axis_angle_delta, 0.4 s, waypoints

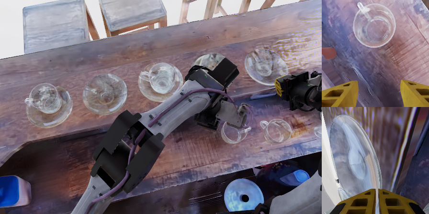R 396 -379 175, 65 25 -72, -69 -20 -69, 2. L 311 -171 156, -5 -34 -94, -89 45 -12, 46. Camera 50 17 940, 36 -3 -93, -8 -100 0

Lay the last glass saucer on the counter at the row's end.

right position: 1.7 -0.4 1.2; rotation: -0.12 -0.97 0.21 4.0; gripper: 0.0
left position: -3.3 -3.4 -5.0; rotation: -0.05 -0.02 -1.00 27.1; gripper: 4.6
